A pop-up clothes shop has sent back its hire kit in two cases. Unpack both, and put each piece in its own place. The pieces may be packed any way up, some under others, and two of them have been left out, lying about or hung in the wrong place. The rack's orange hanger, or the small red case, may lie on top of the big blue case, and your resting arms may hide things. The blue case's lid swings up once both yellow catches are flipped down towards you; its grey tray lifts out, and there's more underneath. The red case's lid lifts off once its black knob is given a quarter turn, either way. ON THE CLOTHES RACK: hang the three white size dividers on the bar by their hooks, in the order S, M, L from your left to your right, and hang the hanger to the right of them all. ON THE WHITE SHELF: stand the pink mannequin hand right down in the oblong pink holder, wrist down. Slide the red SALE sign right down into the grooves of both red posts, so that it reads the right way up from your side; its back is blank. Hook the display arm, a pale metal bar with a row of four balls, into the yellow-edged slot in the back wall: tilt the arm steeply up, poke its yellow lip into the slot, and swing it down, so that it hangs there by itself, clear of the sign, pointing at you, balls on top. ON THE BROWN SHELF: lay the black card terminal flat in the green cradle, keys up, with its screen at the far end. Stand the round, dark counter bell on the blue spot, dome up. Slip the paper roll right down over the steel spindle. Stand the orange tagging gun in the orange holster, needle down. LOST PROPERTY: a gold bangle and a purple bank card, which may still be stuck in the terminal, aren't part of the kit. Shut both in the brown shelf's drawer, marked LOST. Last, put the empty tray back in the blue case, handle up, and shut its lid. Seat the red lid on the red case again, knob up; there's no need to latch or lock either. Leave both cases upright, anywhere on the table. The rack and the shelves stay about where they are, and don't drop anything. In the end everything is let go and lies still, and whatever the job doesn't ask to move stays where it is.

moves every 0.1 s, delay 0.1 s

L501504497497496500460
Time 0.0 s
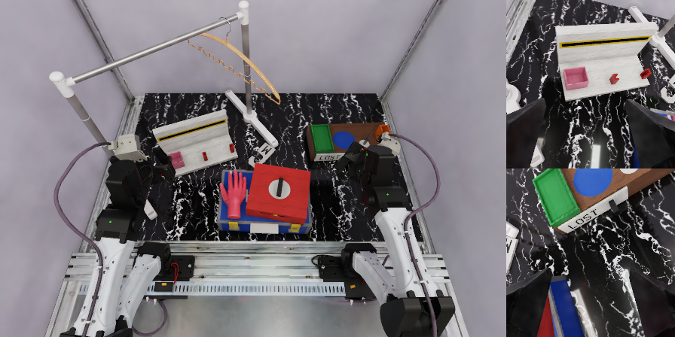C560 R583691368516556581589527463086 L431674363495528596598483510086

L503508494493492501460
L517510493490493502470
L527508493488494502500
L520500494491494502500
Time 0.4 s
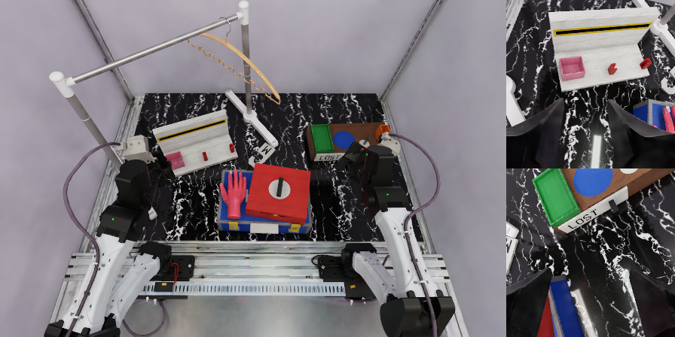C560 R583691368516556581589527463086 L438680362497537593599486509046

L519494495493494501500
L521493494494495501500
L530491494494498501500
L526493495495499500500
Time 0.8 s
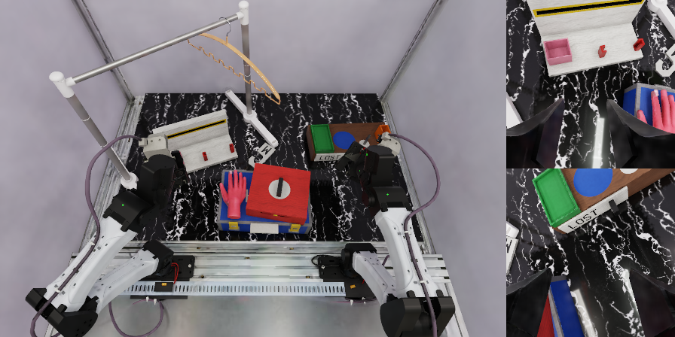C560 R583691368516556581589527463086 L449680360499546589599489507046

L524495496495498501500
L526494495494499501500
L535492495493502501500
L529493496494501500500
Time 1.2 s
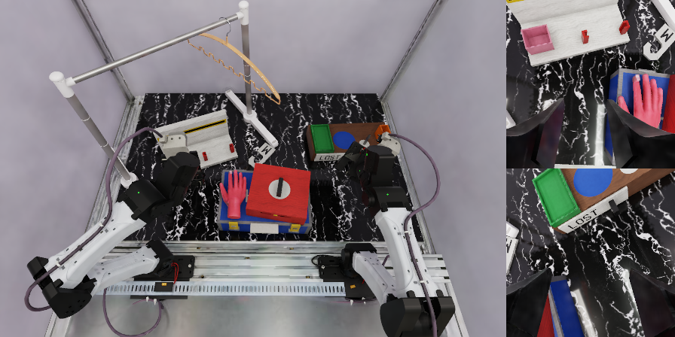C560 R583691368516556581589527463086 L461681358503554584600491503046

L527496496493501501500
L529497494493501502500
L537492493492503501500
L529493495494502501500
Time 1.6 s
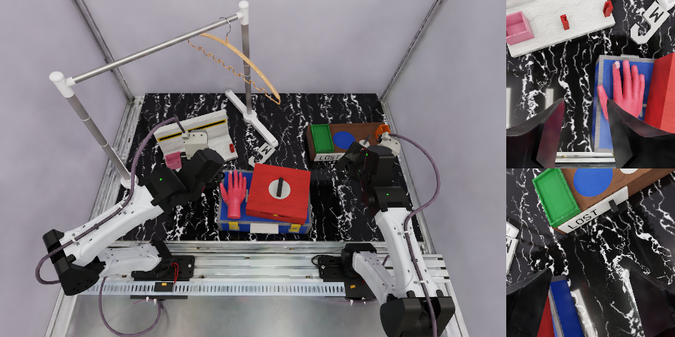C560 R583691368516556581589527463086 L472683357505562578600494499046

L528496495493502502500
L530497492491503502500
L540496491490505502500
L545498490488505502500
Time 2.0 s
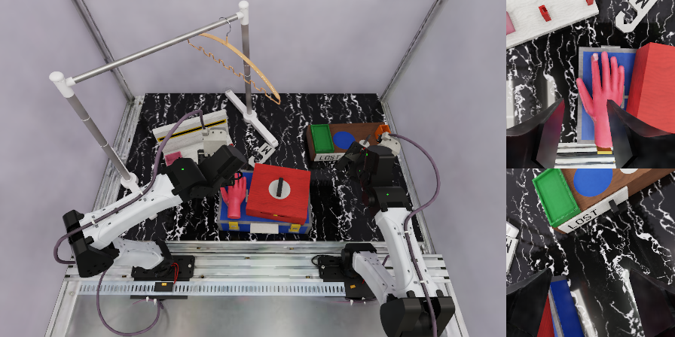C560 R583691368516556581589527463086 L481683357505568574600497496046

L544500489488505503500
L541499489488505503500
L541499489488505503500
L540498489488505503500
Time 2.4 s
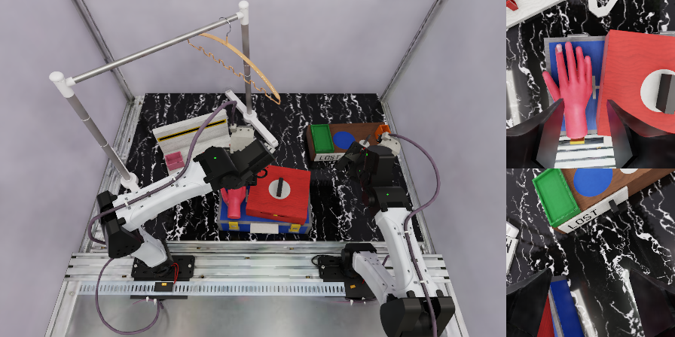C560 R583691368516556581589527463086 L499684355507577564599499490046

L540498489488505504500
L540499489489505503500
L537499490490504503500
L531499490491504503500
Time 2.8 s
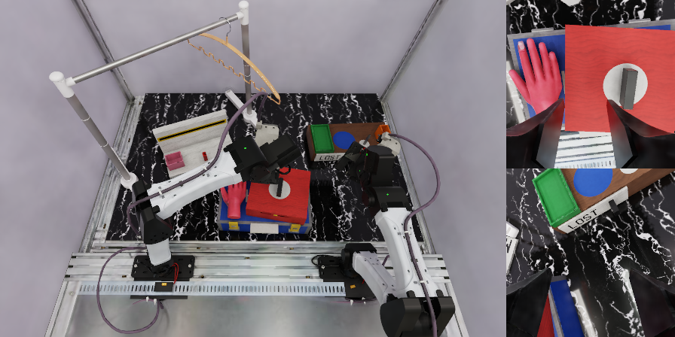C560 R583691368516556581589527463086 L514685354510582556599499485046

L518498491493503503500
L512501492495502502500
L508503493496501501500
L511503495497501500500
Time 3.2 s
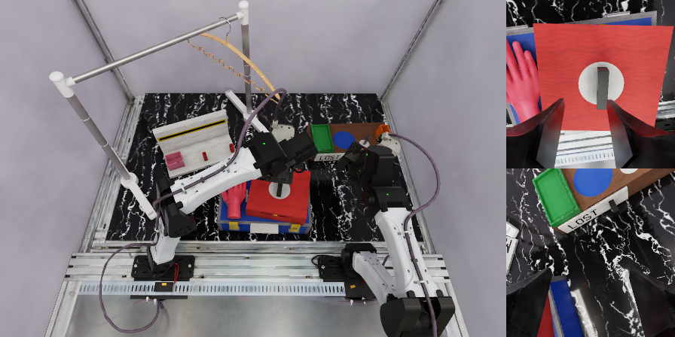C560 R583691368516556581589527463086 L521686354510585551598499483046

L513503496
L512503496498501499500
L509501496
L505501495
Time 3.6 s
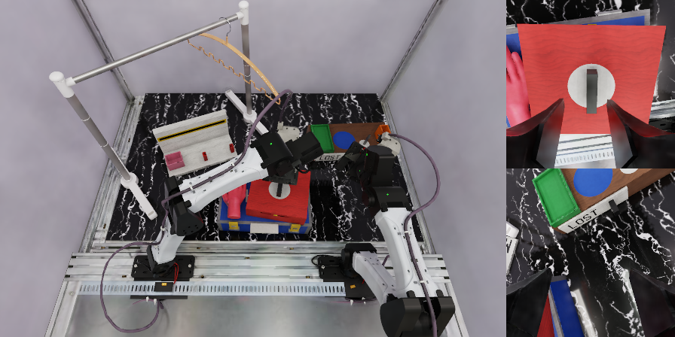C560 R583691368516556581589527463086 L524689354510587549598498482046

L503502496500501500500
L502504497
L502506497
L501504497
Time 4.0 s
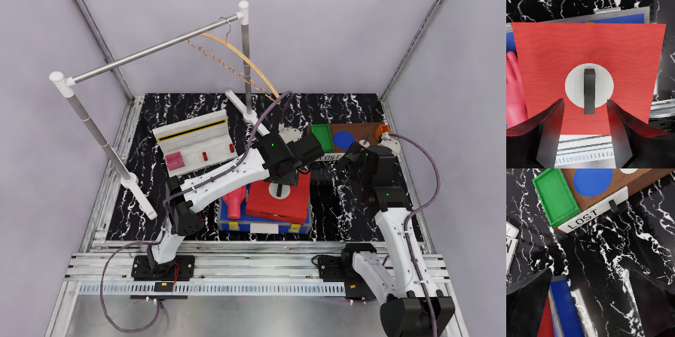C560 R583691368516556581589527463086 L524691353510587548598499482046

L502498497
L502495497
L501494497
L500494497
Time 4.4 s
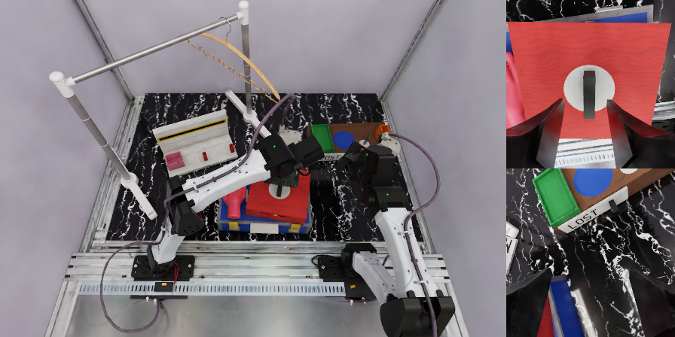C560 R583691368516556581589527463086 L525692354510587548598499482046

L500494497
L500494497
L499495498
L498495499
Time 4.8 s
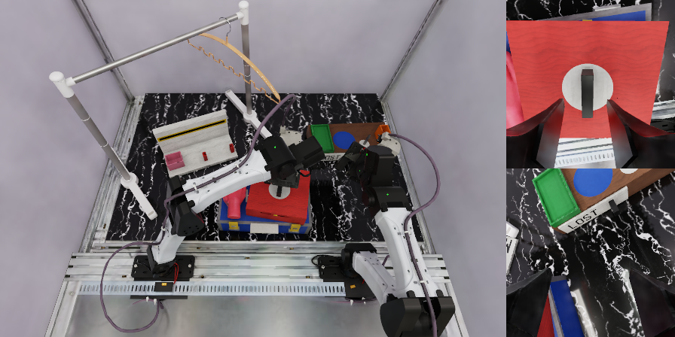C560 R583691368516556581589527463086 L525692353510587548598499481046

L498495500
L498495500
L499497500
hold
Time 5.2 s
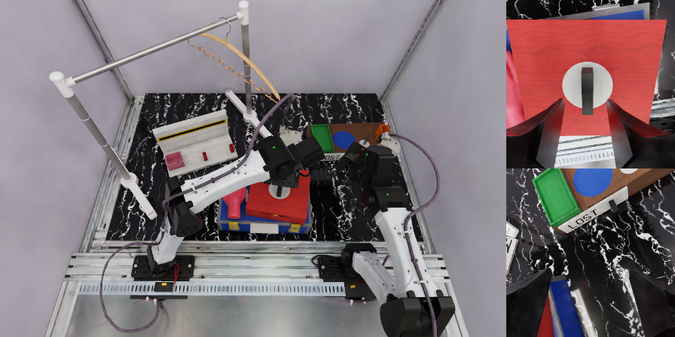C560 R583691368516556581589527463086 L525690352511587549598498481046

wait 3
L503505502501499500500
L506509503501499498500
L505513503
L505514502501499499500
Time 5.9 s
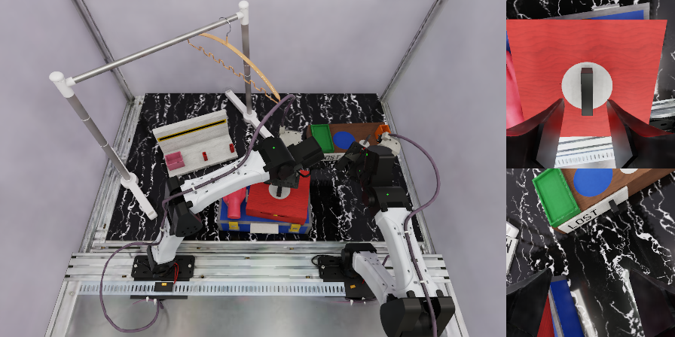C560 R583691368516556581589527463086 L525693352510587548598499481046

L504510502
L505507502502500498500
L504507502
L504507502
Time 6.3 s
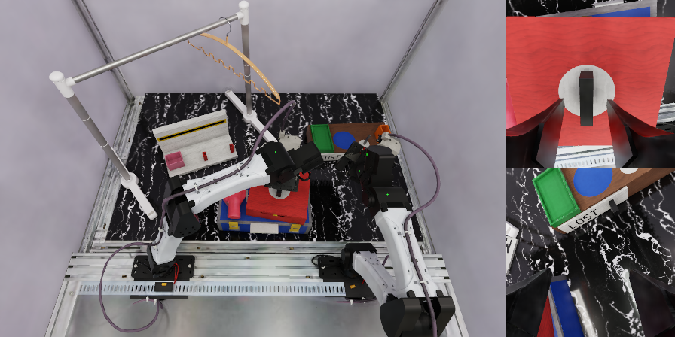C560 R583691368516556581589527463086 L525697352510587548598499481046

L504507503
L503507502
L503504502
L501503502
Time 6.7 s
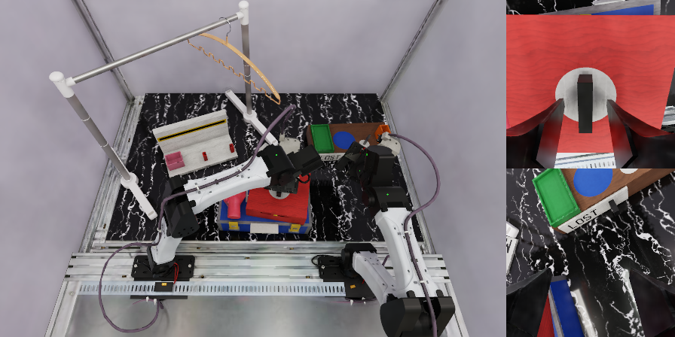C560 R583691368516556581589527463086 L525700352510587548598499481046

L500503502501499499500
L499503501
L500502502
L500501502
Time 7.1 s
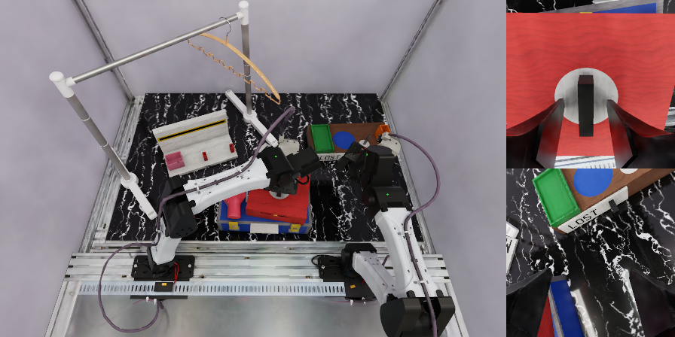C560 R583691368516556581589527463086 L525701352510587548598499481046

L501499502
L501498502
L501498502
L501498502
L501498502
L500499502
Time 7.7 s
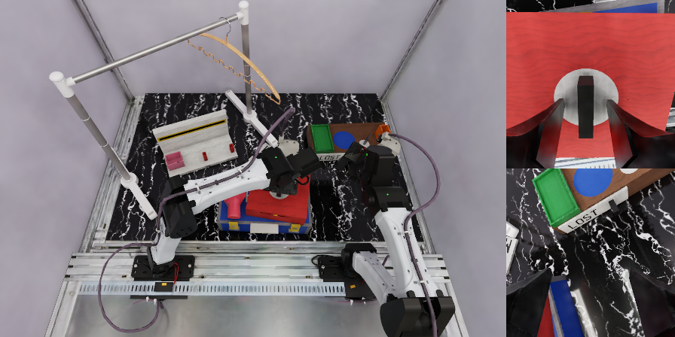C560 R583691368516556581589527463086 L525702352510587548598498482046

hold
hold
hold
hold
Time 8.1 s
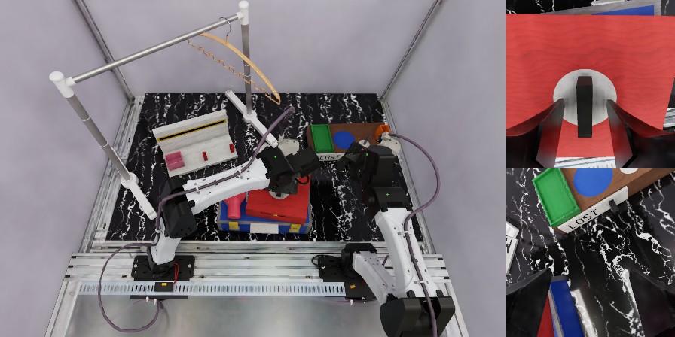C560 R583691368516556581589527463086 L526701352511587549598498482046

hold
hold
L500501500500500501460
L500500500500500501460
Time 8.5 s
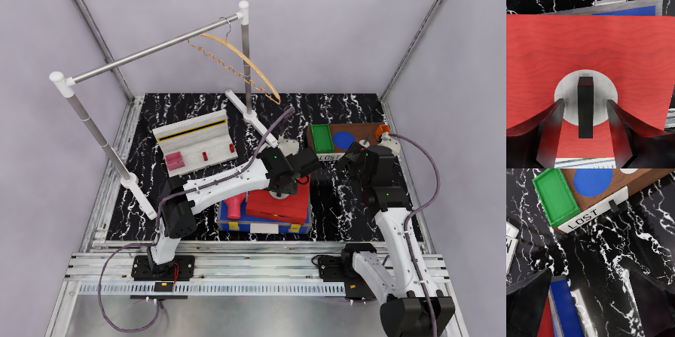C560 R583691368516556581589527463086 L525701352511587549598498482033

L500500500500500501468
L500500500500500501487
L500500500500500501487
L500500500500500501487
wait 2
L501500500500501500490
L502500501
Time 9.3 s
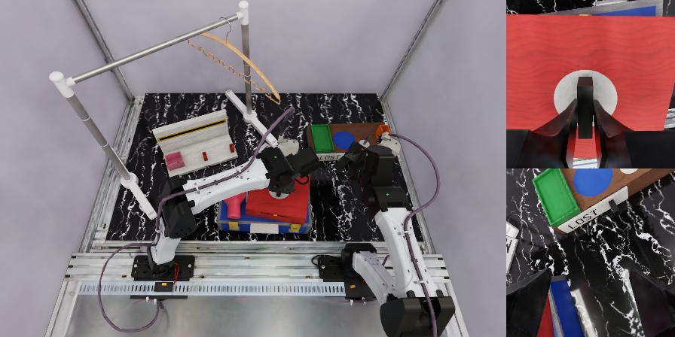C560 R583691368516556581589527463086 L525701352510587549598498482015

L504500501500507500490
L507500501501511500490
L508500501501519500490
L510499501501525499490
L509500500501530498490
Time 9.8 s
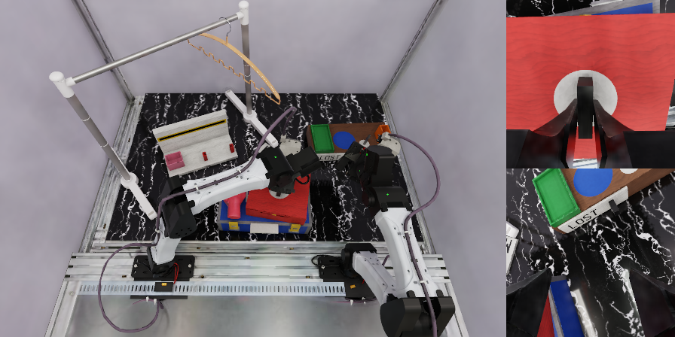C560 R583691368516556581589527463086 L526701352514586548596500473015

L508500498501533498490
L508500497500534498490
L507500497500535499490
L506500496500535499490
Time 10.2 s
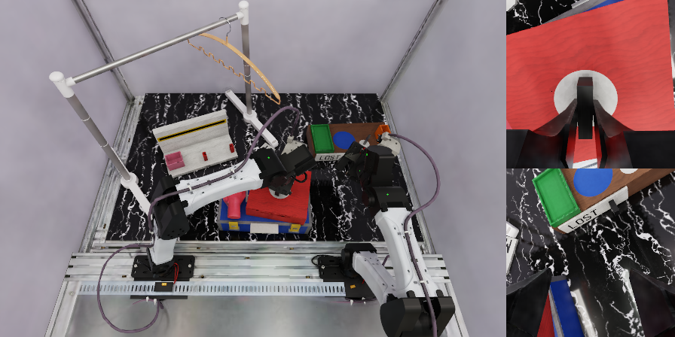C560 R583691368516556581589527463086 L526701352525586543586500449015

L505501495500536499490
L505501494500536499490
L504501493500536499490
L503502493499536499490
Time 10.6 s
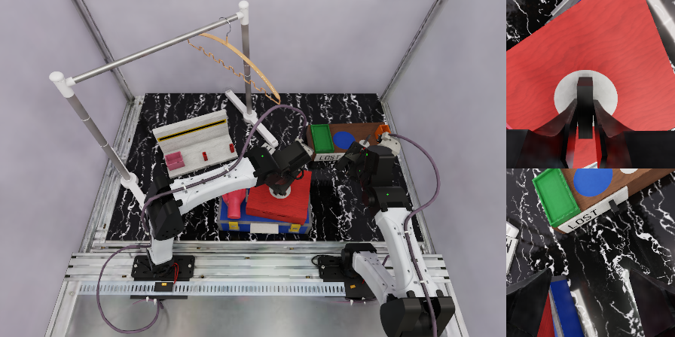C560 R583691368516556581589527463086 L527701351536587535569501427015

L502502492499536499490
L502503492499536499490
L501503492499536499490
L500503491499536499490
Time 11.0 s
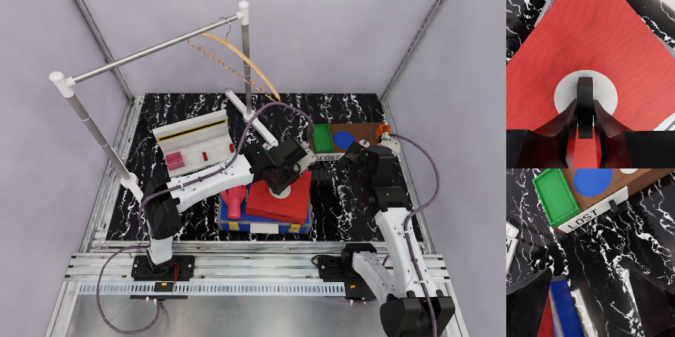C560 R583691368516556581589527463086 L527701350543587523546501411015

L499504491499536499490
L498504490499535500490
L497504490498535500490
L497504491498534500490
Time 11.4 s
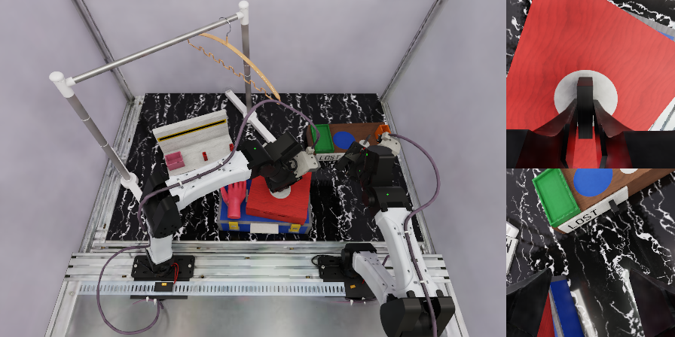C560 R583691368516556581589527463086 L526701350549587511520501402015

L497504492498533501490
L498505494497529501490
L499505495497524500490
L499505497497518500490
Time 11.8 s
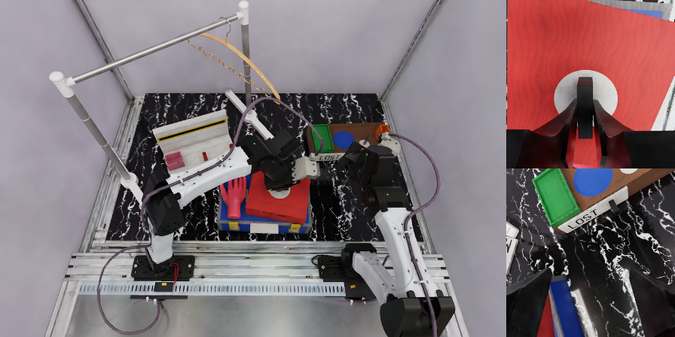C560 R583691368516556581589527463086 L526700349549587500496502400015

L500505499497513499490
L500505499497509499490
L500505499497506499490
L500504499497504499490
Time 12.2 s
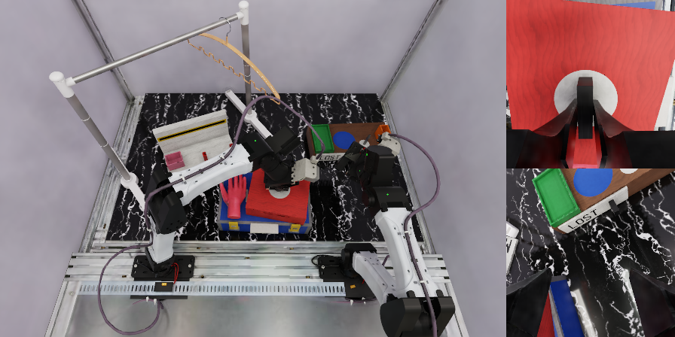C560 R583691368516556581589527463086 L525700349549587496488502401015

L500504499497504499490
L500504499497504499490
L500504499497504499490
L501504499497503499490
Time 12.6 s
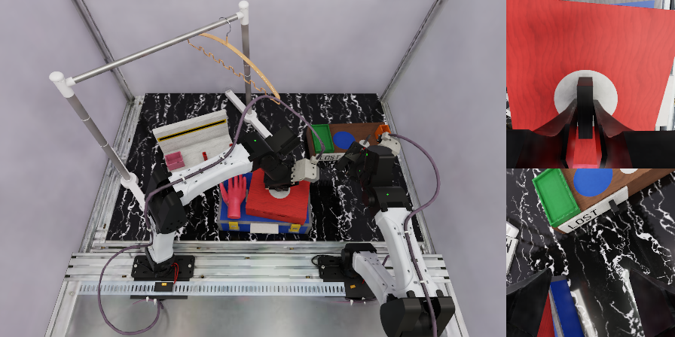C560 R583691368516556581589527463086 L525700349549587495486502401015

L501504499498502499490
L500503498
L500502498
L500502498
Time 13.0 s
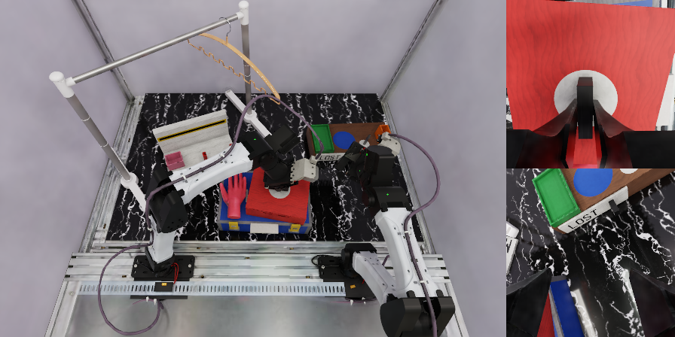C560 R583691368516556581589527463086 L525701349549587493485500401015

L500502498
L500502498
L500502498
L500502498
L500501499
hold
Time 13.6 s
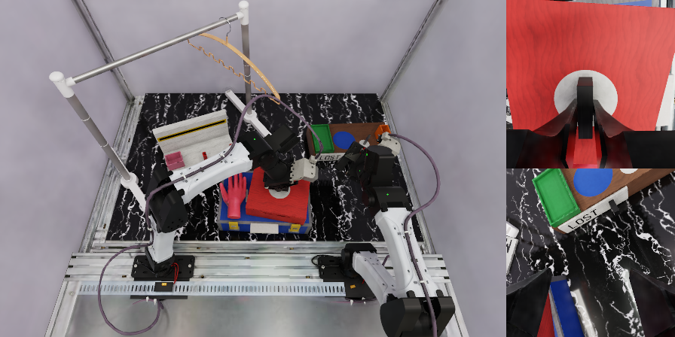C560 R583691368516556581589527463086 L525701349550586492485499401015

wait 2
L499494500
L499488500
L499479500
L499469500
L499467501
L499470500
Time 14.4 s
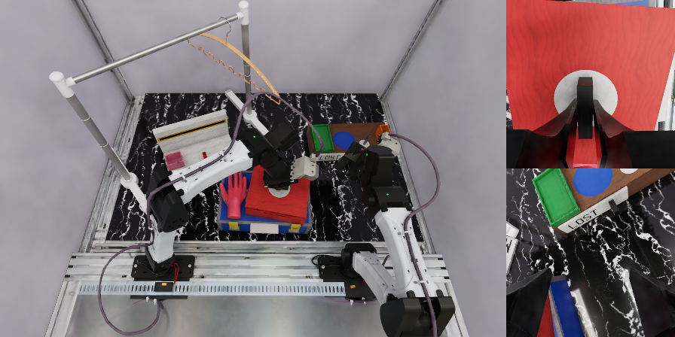C560 R583691368516556581589527463086 L525696349549587492485500401015

L500482500
L500490500
L502493502
L504492503
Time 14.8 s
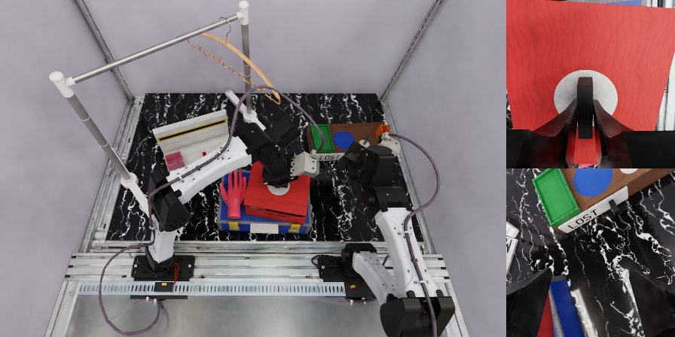C560 R583691368516556581589527463086 L524694348548588491485498401015

L505491504
L506490504
L506491503
L504493502
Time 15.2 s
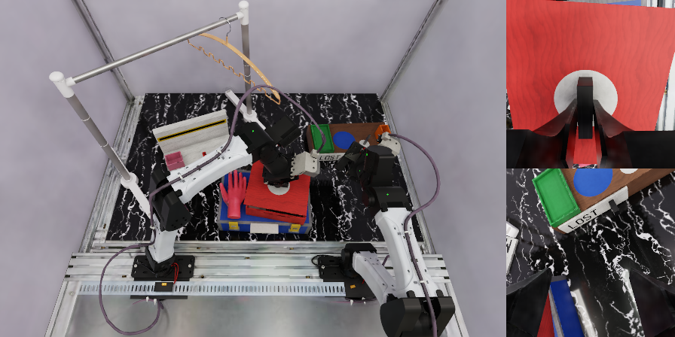C560 R583691368516556581589527463086 L525692349549587492485499401015

L501497501
hold
hold
hold
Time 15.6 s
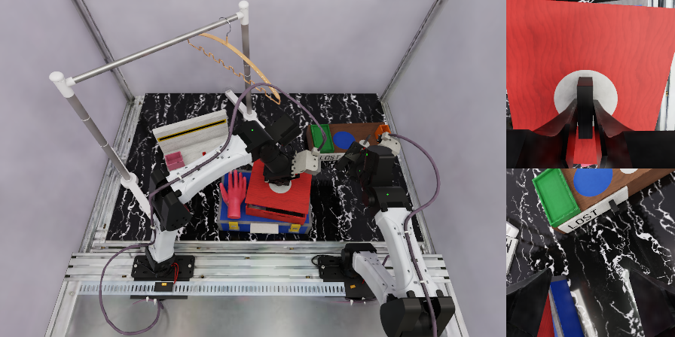C560 R583691368516556581589527463086 L525691349549587493485500401015

L492500499500501501490
L485499498502502501490
L470498495503503502490
L458495491503504503490
L457488493505504501490
L455483493506504499490
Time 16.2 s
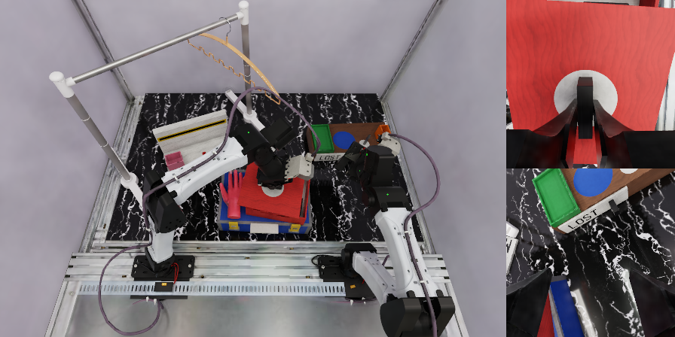C560 R583691368516556581589527463086 L516693347545589492482500402015

L453487490505504501490
L449493488503504503490
L462495491502504503490
L461497491502504502490
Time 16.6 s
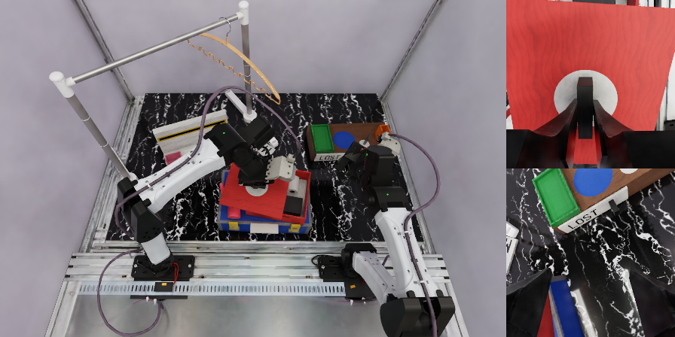C560 R583691368516556581589527463086 L504689346545589494480504402015

L458498490502504503490
L450499487502504503490
L447497488503503502490
L447498488504503501490
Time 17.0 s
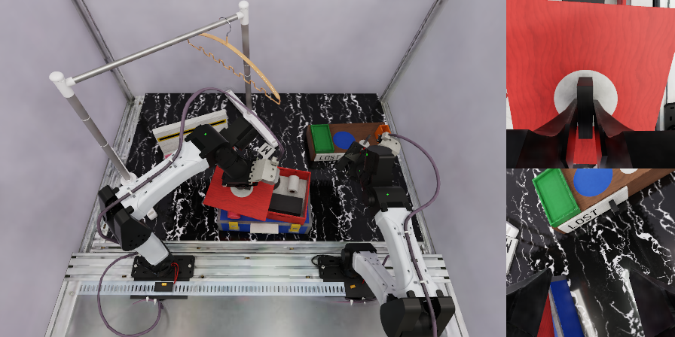C560 R583691368516556581589527463086 L492687344543590496478506403015

L449502489503503502490
L451507491503503501490
L452511494502502501490
L455513494502502500490
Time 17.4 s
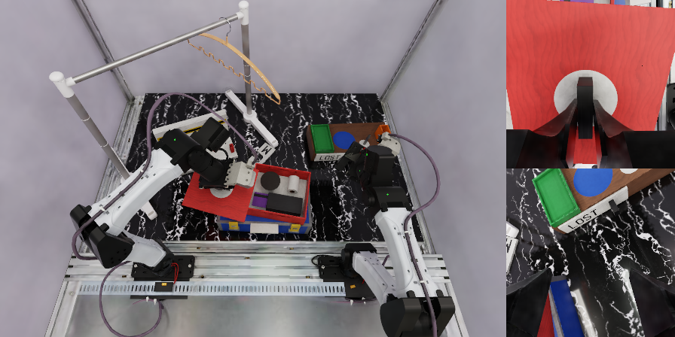C560 R583691368516556581589527463086 L476687343543590501479511403015

L457515496501500499490
L460518497501500498490
L463520498501500497490
L467525502500499496490
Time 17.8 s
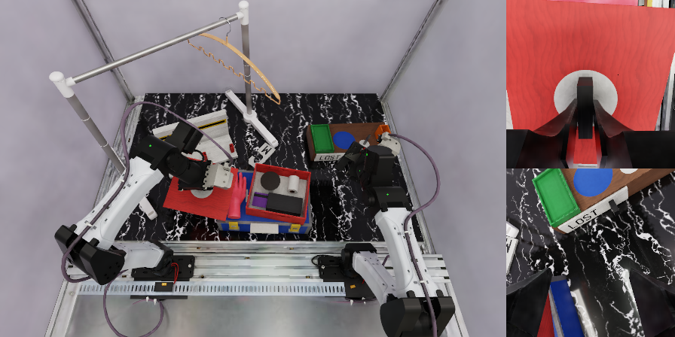C560 R583691368516556581589527463086 L461691345542591506485514402015

L471528505500498494490
L474530509500497493490
L480535512499496493490
L486537513498496492490
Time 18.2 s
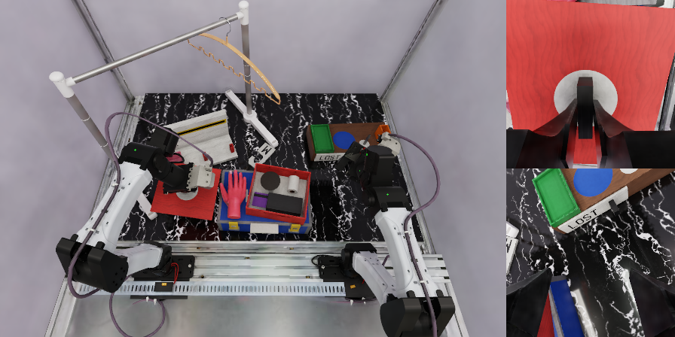C560 R583691368516556581589527463086 L449700348542590509494512401015

L490540514496495492490
L496531511497497492490
L501534510496497493490
L506537509496497492490
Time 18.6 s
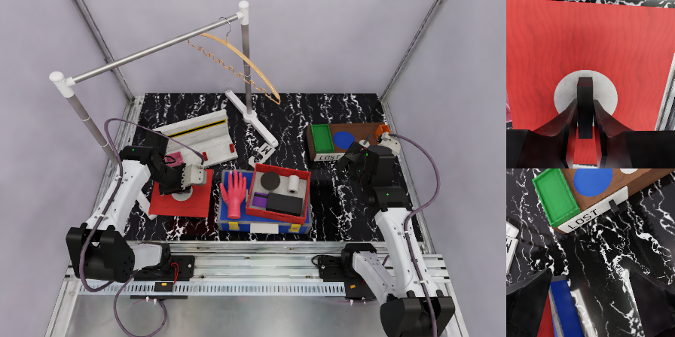C560 R583691368516556581589527463086 L444710352544589509501509400015

L507541507494497492490
L507542503494497493490
L507536501497498495490
L509527499499499495490
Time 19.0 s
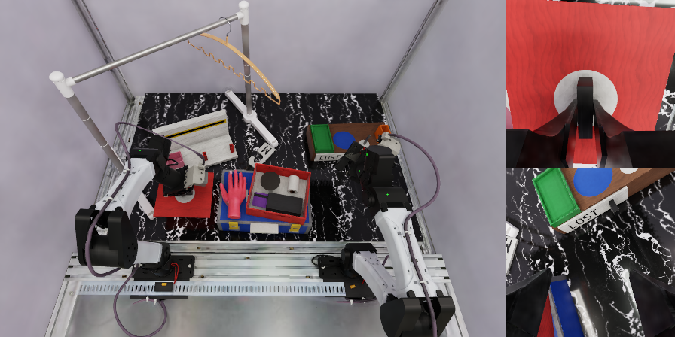C560 R583691368516556581589527463086 L445722354546589505503504400015

L508523497499499495490
L507521496498499495490
L507520493497499495490
L507518491497499495490
